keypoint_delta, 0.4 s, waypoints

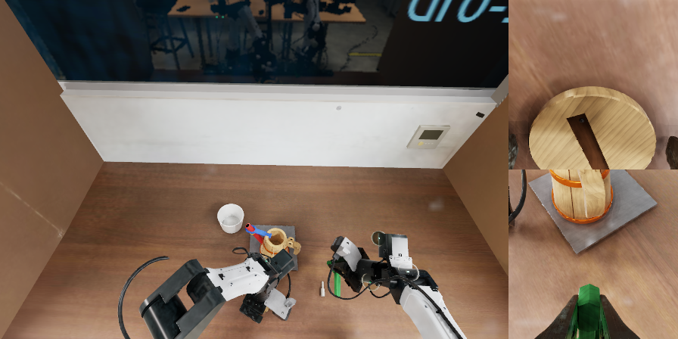R 241 748 288, -57 70 42, 61 1 79, 12. L 26 873 224, 0 100 0, -47 0 -88, 92. Camera 889, 1 75 66, 100 -1 0

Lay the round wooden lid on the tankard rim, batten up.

R500500500507500510492500490 L498503500497498494502501502
